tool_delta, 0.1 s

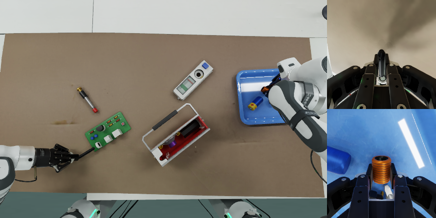R 499 843 185, -1 100 0, 45 0 89, 28. L -404 823 -129, 64 76 -11, -45 49 74, 13. Camera 867, 0 99 11, 100 0 0

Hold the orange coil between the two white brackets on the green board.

R500501500500500500472 L500500500500500500487
